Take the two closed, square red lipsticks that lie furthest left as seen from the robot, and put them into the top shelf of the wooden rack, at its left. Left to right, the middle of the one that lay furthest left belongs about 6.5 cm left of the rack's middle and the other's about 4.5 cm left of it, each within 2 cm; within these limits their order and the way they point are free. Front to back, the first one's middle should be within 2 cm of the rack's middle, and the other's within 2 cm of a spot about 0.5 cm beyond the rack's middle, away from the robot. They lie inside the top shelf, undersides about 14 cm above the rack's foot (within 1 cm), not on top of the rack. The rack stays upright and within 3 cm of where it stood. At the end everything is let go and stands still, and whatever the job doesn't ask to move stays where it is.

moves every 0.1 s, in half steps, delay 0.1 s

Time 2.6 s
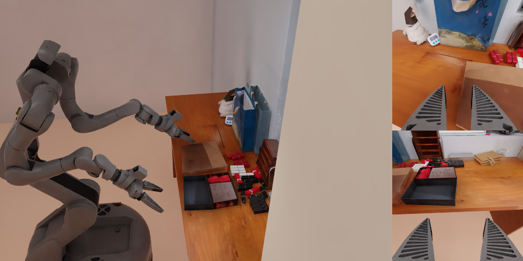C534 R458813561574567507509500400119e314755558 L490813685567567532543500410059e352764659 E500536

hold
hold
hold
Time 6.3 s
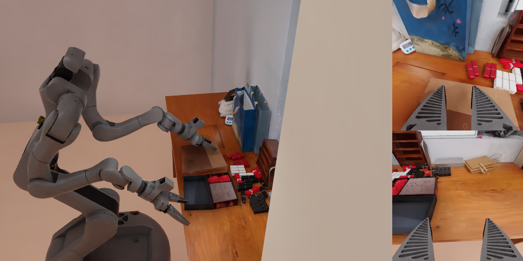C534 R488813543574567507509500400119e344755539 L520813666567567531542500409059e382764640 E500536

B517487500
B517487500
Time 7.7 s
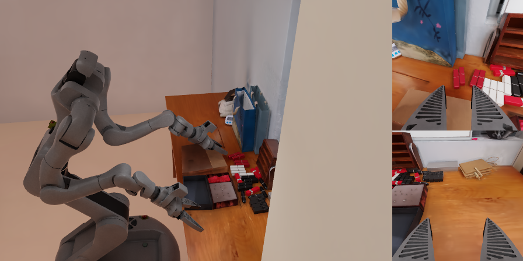C534 R502813534574567507509500400119e358755531 L534813658567567531542500409059e396764632 E500536

hold
hold
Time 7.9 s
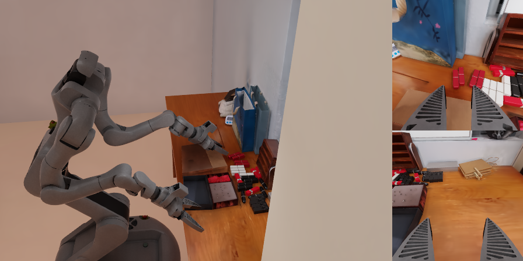C534 R502813534574567507509500400119e358755531 L534813658567567531542500409059e397764632 E500536

hold
L510504505500498500491
L519508510500496500491
L544516524500496502495
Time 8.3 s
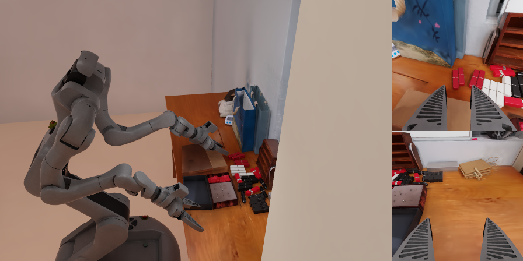C534 R502813534574567507509500400119e358755531 L535814658567567532543500410053e398764632 E500536

L565524531500494504500e569486537
L573522531e576482542
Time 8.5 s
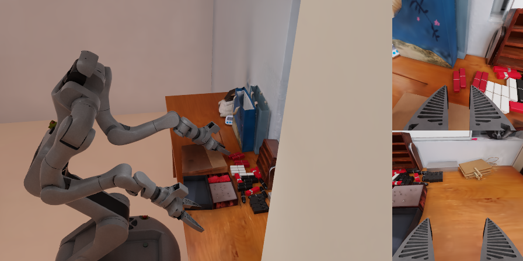C534 R502813534574567507509500400119e358755531 L540817660565568533545500411050e403763633 E500536

L571518539502494502500
L552522527
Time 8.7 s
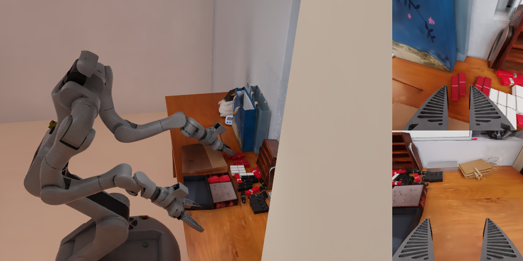C534 R503813534574567507509500400119e358755531 L547820663564569534546501411050e410761637 E500536

L540524518e537486528
L521534514e517492530
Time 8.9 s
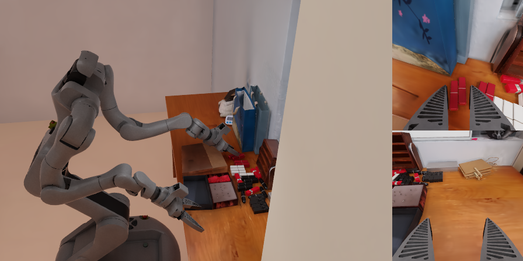C534 R503813534574567507509500400119e358755531 L552822665563569534547501412050e415759639 E500536

L511538513
L501530512
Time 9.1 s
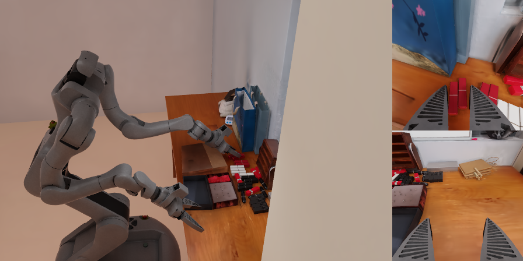C534 R503813534574567507509500400119e358755531 L553826666563569535547501412050e416759642 E500536

L495518510
L482508500498504500500
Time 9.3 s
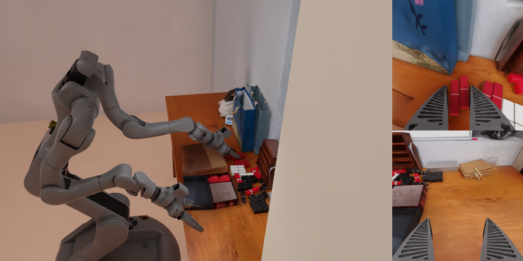C534 R503813534574567507509500400119e358755531 L553828667563569535547501412050e416758643 E500536

L469506487498508500500
L469504487500508500500
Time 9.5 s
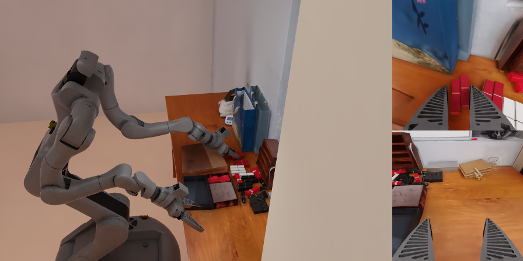C534 R503813534574567507509500400119e358755531 L552828667564569533546500411050e414759643 E500536

L475506489e474506516
L486504495e488502515
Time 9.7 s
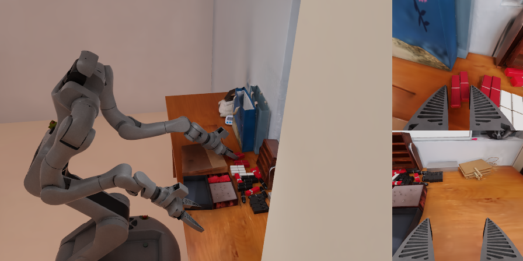C534 R503813534574567507509500400119e358755531 L550829665565569532544500410050e411760644 E500536

L491502505
hold
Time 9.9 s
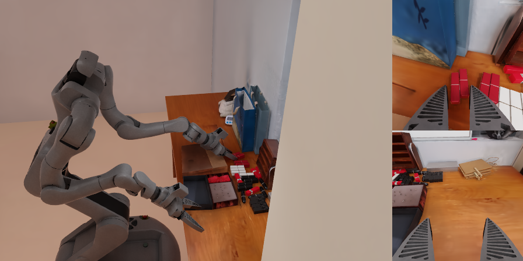C534 R503813534574567507509500400119e358755531 L548829665565569532543500410050e410760645 E500536

hold
hold
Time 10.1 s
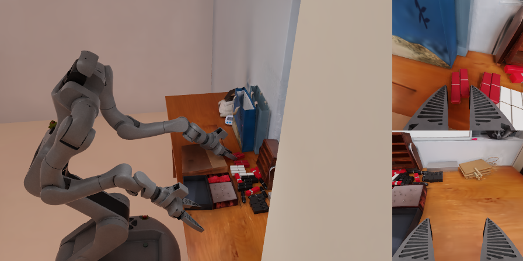C534 R503813534574567507509500400119e358755531 L548829665565569532543500410050e410761645 E500536

hold
L500500500500502500495
L500500500500502500495
L500500500500500500492
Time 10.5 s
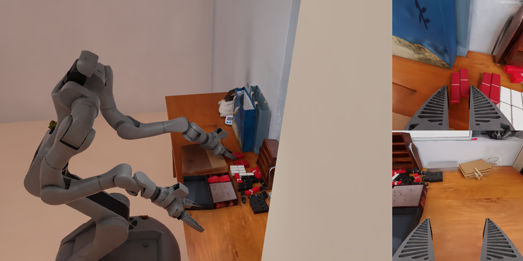C534 R503813534574567507509500400119e358755531 L548829666565569532543500410046e410761646 E500536

L498500498500500502492
L500500498500500502492
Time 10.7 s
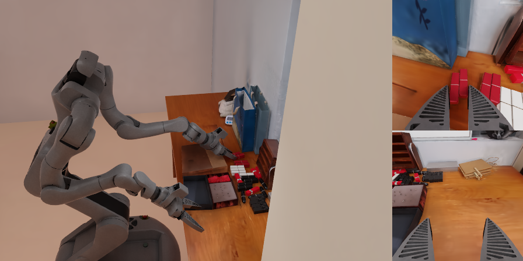C534 R503813534574567507509500400119e358755531 L548829666565569532543501410042e410761646 E500536

L500500498500500500492
L500500500500500500495
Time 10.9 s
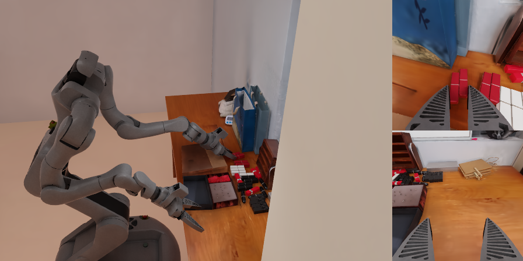C534 R503813534574567507509500400119e358755531 L548829665565569532543501410040e410760646 E500536

L500500500500500500495
L500500500500500500506
